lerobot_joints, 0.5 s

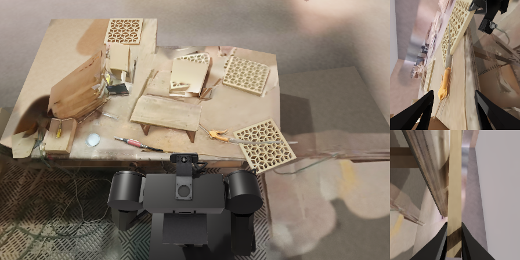R joints 23 6 -6 -68 80 -44 23, 242 -374 8, 84 -55 0, 0 0 100, 16. L joints -7 -16 -49 102 -65 -13 2, 237 -87 88, 51 -81 -28, -46 2 -89, 54. Camera -183 -41 1359, 46 1 -89, 1 -100 -1
{"right_j1.pos": 22.9, "right_j2.pos": 5.6, "right_j3.pos": -6.0, "right_j4.pos": -68.5, "right_j5.pos": 80.0, "right_j6.pos": -43.6, "right_j7.pos": 23.0, "right_grip.pos": 16, "left_j1.pos": -7.4, "left_j2.pos": -15.6, "left_j3.pos": -49.5, "left_j4.pos": 101.7, "left_j5.pos": -65.1, "left_j6.pos": -13.2, "left_j7.pos": 2.3, "left_grip.pos": 54}

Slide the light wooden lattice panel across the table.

{"right_j1.pos": 22.9, "right_j2.pos": 5.5, "right_j3.pos": -6.3, "right_j4.pos": -68.7, "right_j5.pos": 79.8, "right_j6.pos": -43.2, "right_j7.pos": 22.5, "right_grip.pos": 55, "left_j1.pos": -7.4, "left_j2.pos": -15.6, "left_j3.pos": -49.5, "left_j4.pos": 101.7, "left_j5.pos": -65.1, "left_j6.pos": -13.2, "left_j7.pos": 2.3, "left_grip.pos": 55}
